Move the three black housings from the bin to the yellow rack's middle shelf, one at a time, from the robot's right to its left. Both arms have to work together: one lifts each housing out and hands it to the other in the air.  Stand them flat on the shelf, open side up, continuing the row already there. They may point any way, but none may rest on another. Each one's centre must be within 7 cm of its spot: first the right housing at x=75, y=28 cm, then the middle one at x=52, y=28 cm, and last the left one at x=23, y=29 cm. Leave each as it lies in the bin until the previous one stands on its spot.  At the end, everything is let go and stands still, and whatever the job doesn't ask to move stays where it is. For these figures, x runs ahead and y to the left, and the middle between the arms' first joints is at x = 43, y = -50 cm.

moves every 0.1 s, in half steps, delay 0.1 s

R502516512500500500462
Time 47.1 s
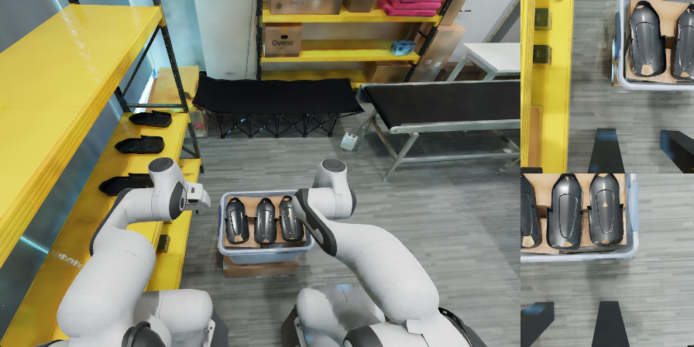C552 R555708359502600499600498506079e559619246 L430704357502600502600498507079e435620240

R503532522500500500463
R508560544503500501481
R513574555
R515590567503500501507
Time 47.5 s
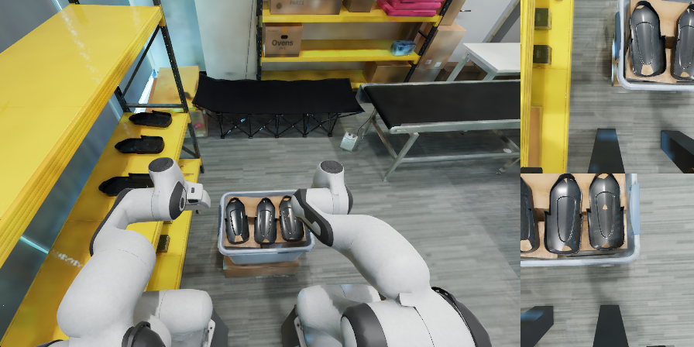C552 R556716365502600500600498505038e558616256 L430704357502600502600498507079e435620240

R515596573504502501500
R514600577
R515600573
R514598575503500501500
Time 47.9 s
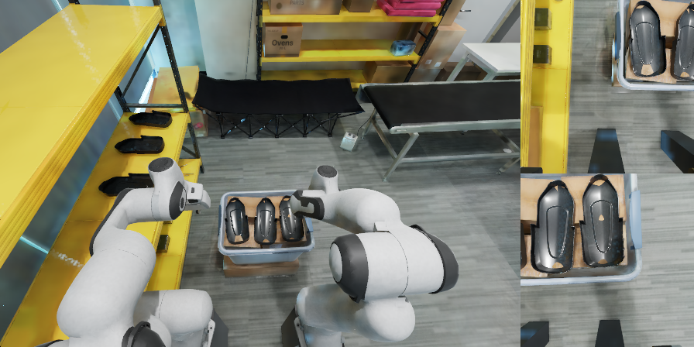C552 R559737379501600502600499504041e558614285 L430704357502600502600498507079e435620240

R514598577
R516600575504500501500
R514598575
R512590570504500501500
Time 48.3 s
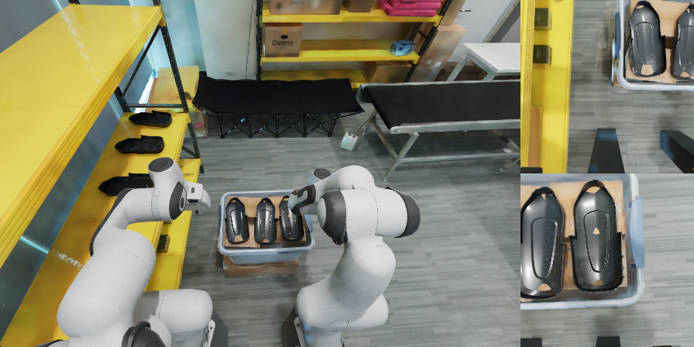C552 R562758394501600504600499504041e559622314 L430704357502600502600498507079e435620240

R511584566
R509568554503500503500
R506560546
R506540532
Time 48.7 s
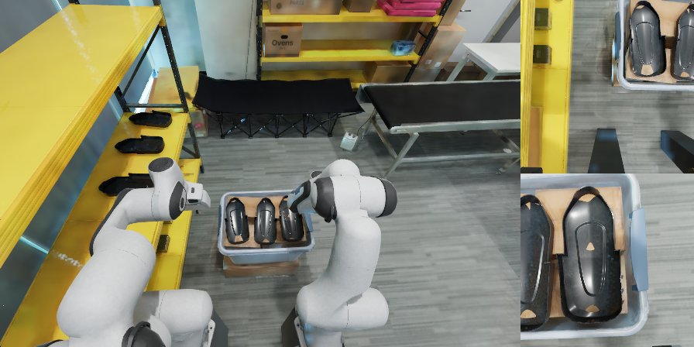C552 R564774406500600506600500504041e560634332 L430704357502600502600498507079e435620240

R502530525502502499500
R500514513
R499506504
hold
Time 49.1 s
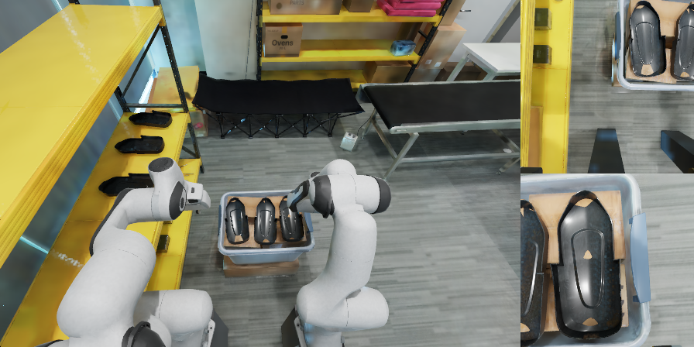C552 R564780410500600507600500503041e561640338 L430704357502600502600498507079e435620240

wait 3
R503518503
R506538504503498501500
R511574509
R514596510504498501500
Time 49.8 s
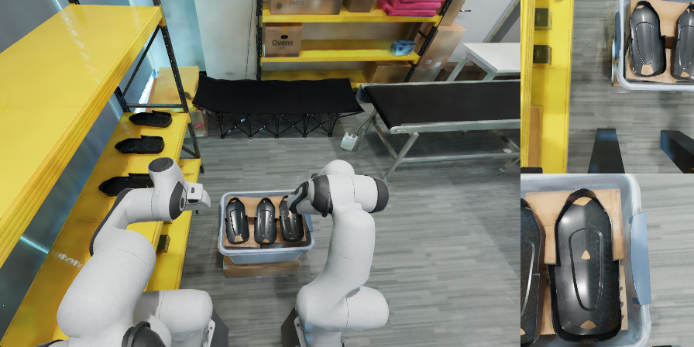C552 R565785410500600508600500504041e561644341 L430704357502600502600498507078e435620240

R515614514504498501500
R513620515507498502500
R516614516505498503500
R516606516504498501500
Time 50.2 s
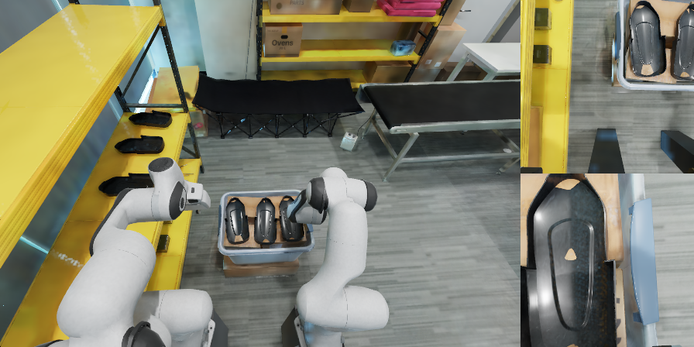C552 R568808411500599511600500504041e564662352 L430704357502600502600498507078e435620240

R511584515504498501500
R506572513
R507550508
R505538509503498501500
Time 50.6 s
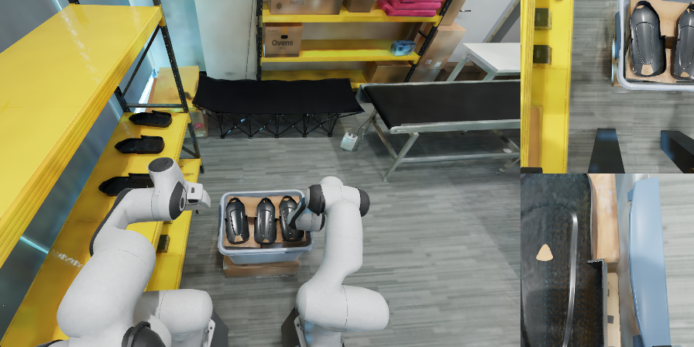C552 R571826413500599513600500505041e567679357 L430704357502600502600498507078e435620240

R501518504
R498508501
hold
hold
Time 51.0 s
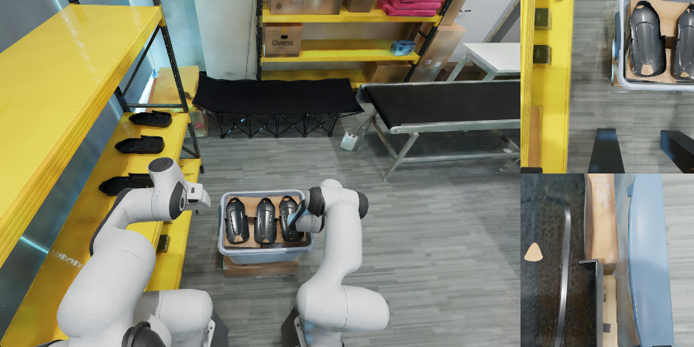C552 R571829414499599514600500506041e568684358 L430704357502600502600498507078e435620240

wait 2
R500508500
R500518500
R500534500
R501544502
R501542504
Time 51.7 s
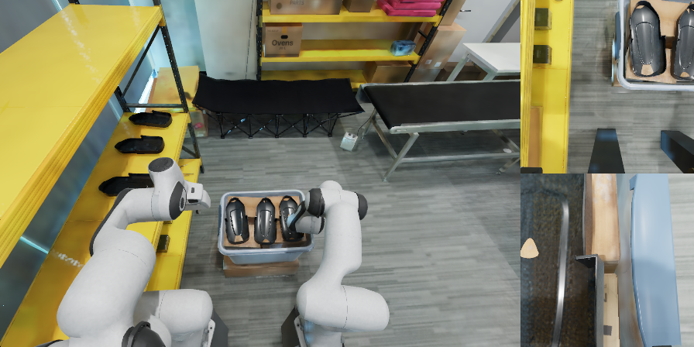C552 R571834414499599514600500506041e568687358 L430704357502600502600498507078e435620240

R501536504
R499524503
R499520503
R499510503
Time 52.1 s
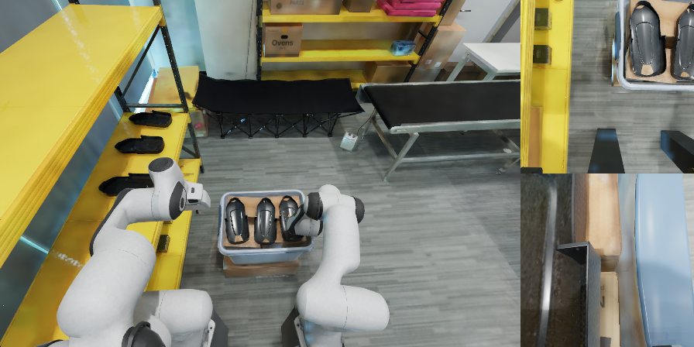C552 R571840414499599514600500506041e568694358 L430704357502600502600498507078e435620240

R501504502
R500500500498500501460
R500500500498500501460
R500500500500500500475
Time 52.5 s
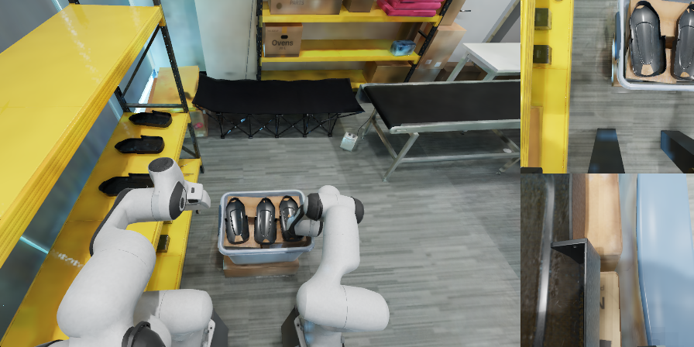C552 R571841414499599513600500506014e568695358 L430704357502600502600498507078e435620240

R501498502
hold
hold
hold
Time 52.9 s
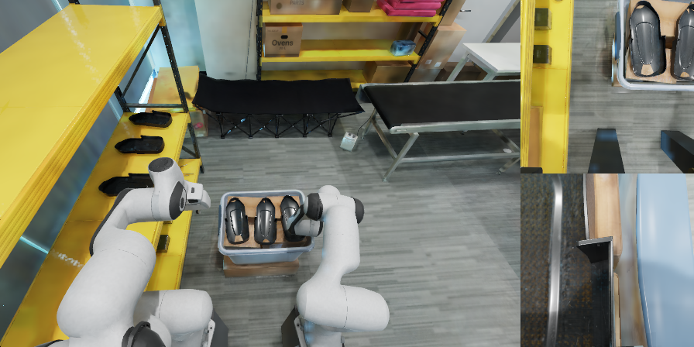C552 R571841414499599514600500506002e568694358 L430704357502600502600498507078e435620240

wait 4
R500480500
R500460500
R499424498
R499402496
R487384494
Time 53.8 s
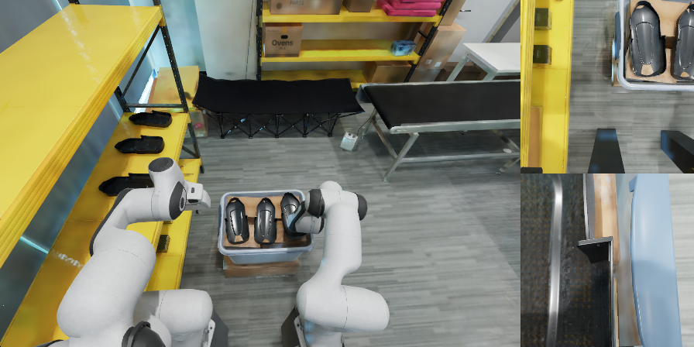C552 R572830415499599514600500506002e568684357 L430704357502600502600498507078e435620240

R475378493498496501498
R440394490498492501498
R416412487498488501498
R392440484500486500498
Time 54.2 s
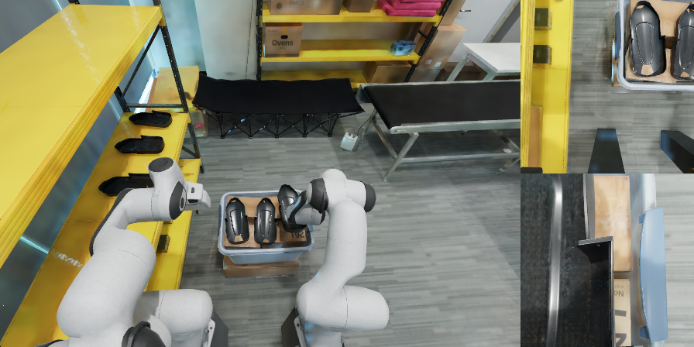C552 R563806414498599514599501511002e563663352 L430704357502600502600498507078e435620240

R386454486500486500498
R384460487500484500498 L499512509496496499464
R387460488499484498498 L497522518492492496464
R387458488499484498498 L497540537486484494480
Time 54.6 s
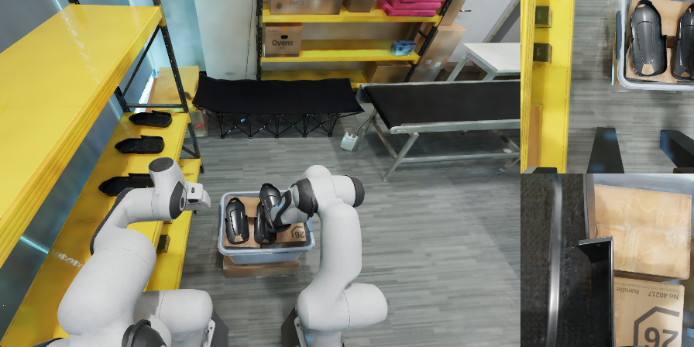C552 R538796411496599513597501523002e550653347 L430705357502600500600498509052e434619243

R385458489500484500498 L495550550481480493500
R386458490500486500498 L494564559476478491508
R388460490500486500498 L494568565474474490500
R384460491499484498498 L492570568474472490500
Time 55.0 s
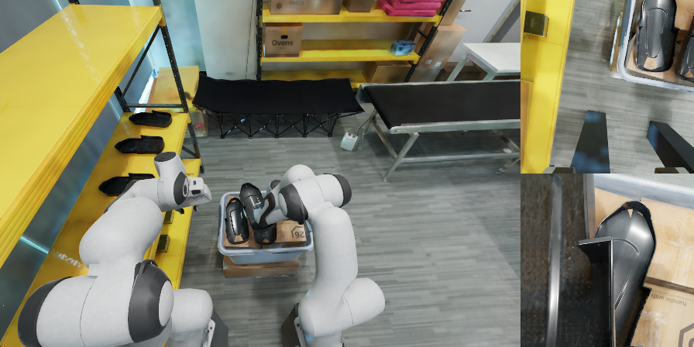C552 R513787408494599513594501535002e538647341 L428717367509599486597495525042e433614266

R384460491499484498498 L494568567474472490500
R386458492499484498498 L495566564474472490500
R386460492500484500498 L493566563474474490500
R393464494498486501498 L496560560476476491500
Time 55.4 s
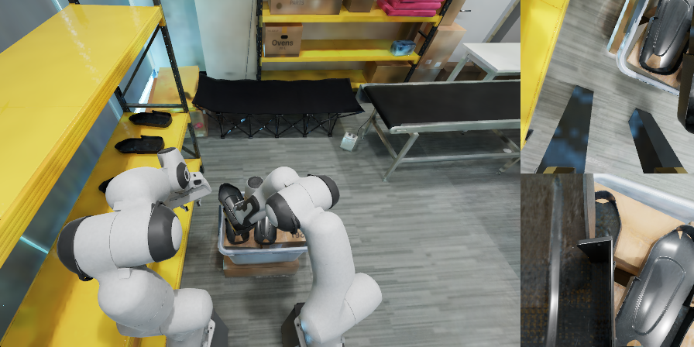C552 R487778406493599512588500547002e528644334 L427732380520593470589496546042e430617296

R399466494498486501498 L497556556479478492500
R419470497499488498498 L496544545481482493500
R431476495500492500498 L496536539485484492500
R451484497500494500498 L497526528490488495500
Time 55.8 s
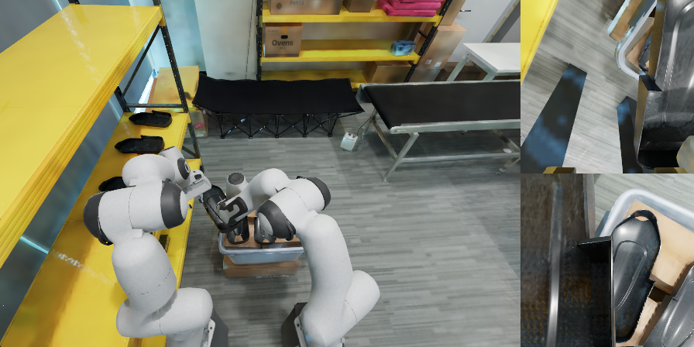C552 R467771404492599511583501555002e522644331 L426744390531586460580499559042e427625316

R463490501500494500498 L498518520492492496500
R482498504 L501508508496496499500
R492502502 L501502504
hold
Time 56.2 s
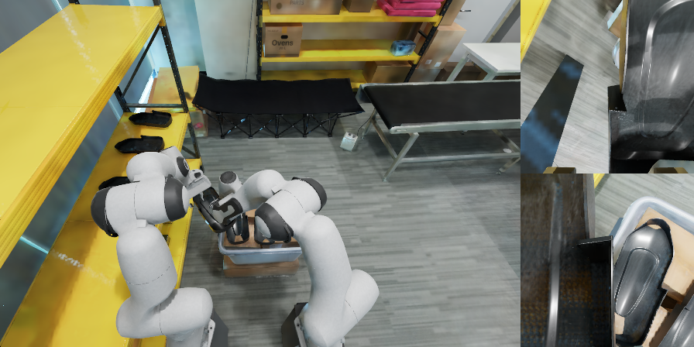C552 R461769403492599511582500558002e520644330 L426747393534584458577500563042e426629322

hold
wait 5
L501512497
L505522496
L510544491
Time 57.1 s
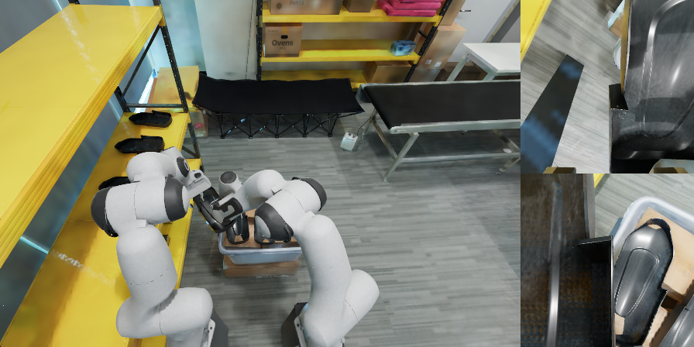C552 R461769404492599511582500558002e520645330 L426748393534584458577501564042e426630322

L512558490
L516564484
L518560484
L518548484
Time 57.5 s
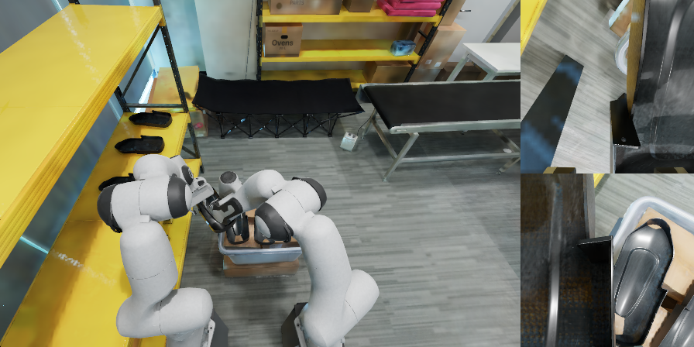C552 R461769404492599511582500558002e520645330 L428760389534584457577501564042e427633326

L517540486
L512528490
L510522493
L505510496
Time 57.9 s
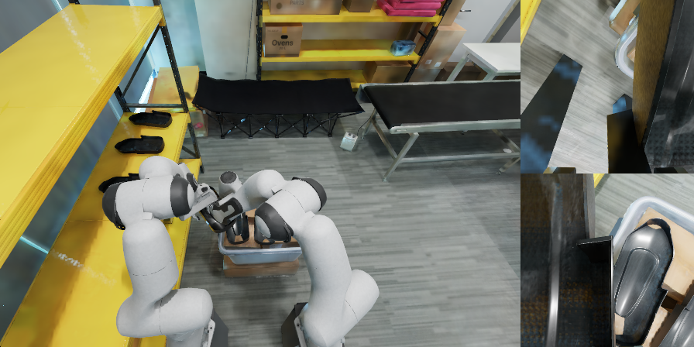C552 R461769404492599511582500558002e520645330 L431767386534584458577501564042e427635328

L503504501
L501500504499498498460
L501500502499498498460
L500502500499500498475
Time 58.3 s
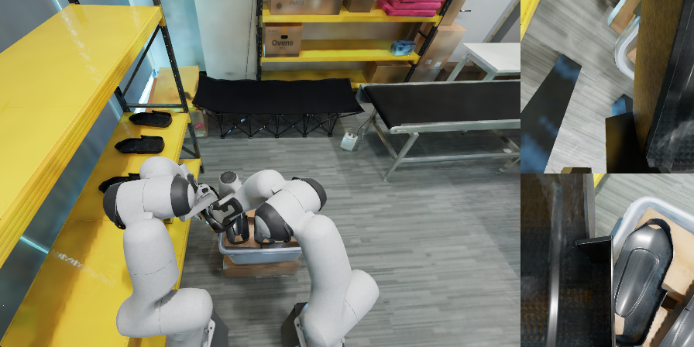C552 R461769404492599511582500558002e520645330 L431768386534584458577501564014e427635329

hold
hold
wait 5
R499498498500500500540
R497498499500500500540
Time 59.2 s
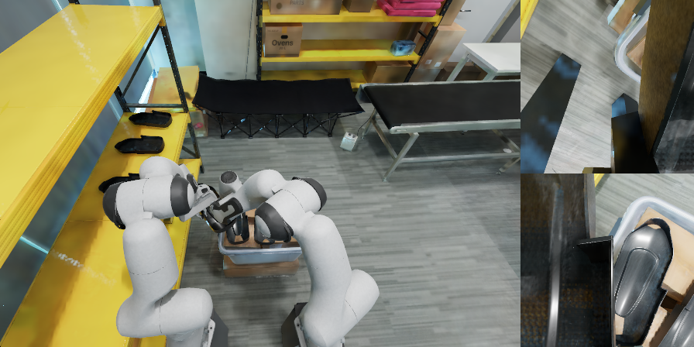C552 R461770404492599511582501558006e520645330 L432768386535584458577500564004e427635329

R500500500500500500531
R507502502499502498510 L496498499
R505502503 L496498499
hold
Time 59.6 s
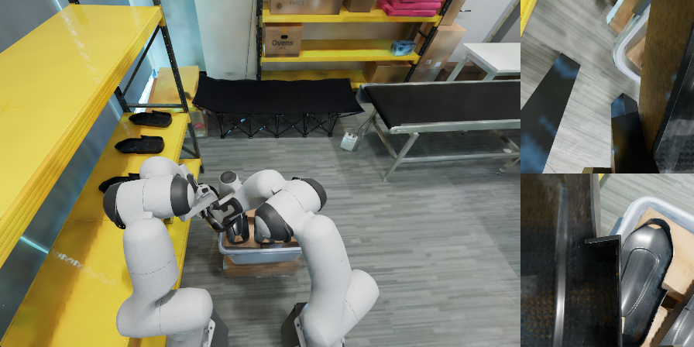C552 R461769404492599511582501558042e520645330 L432768386535584458577500564004e427635329

hold
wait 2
R503492497
R506484492
R512470486
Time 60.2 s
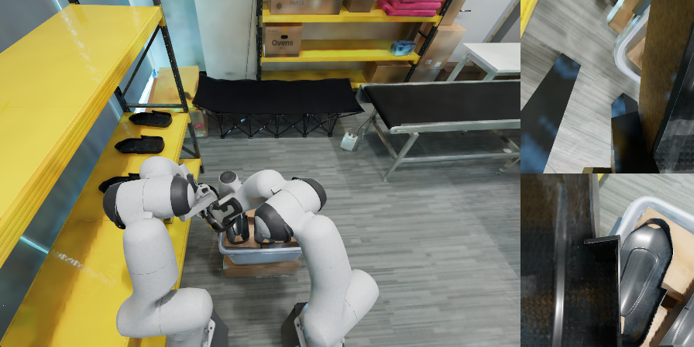C552 R461769403492599511582500557042e520644329 L432768386535584458577500564004e427635329

R515462481
R526454475 L482498504500496500497
R535452472 L463496508500494500497
R556460472 L426494519500488500497
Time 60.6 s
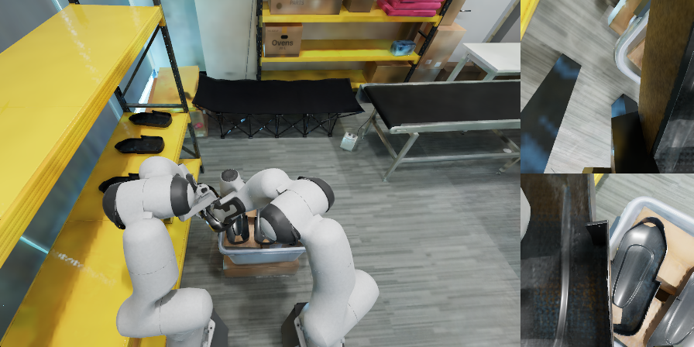C552 R465761400492599511582500557042e524637325 L429768387535584458576501565004e426636329

R567470472 L407494525499484498497
R575490478 L388494532499480498497
R574500483501504502500 L384494531500480500497
R575516491499512503500 L381492536500480500497
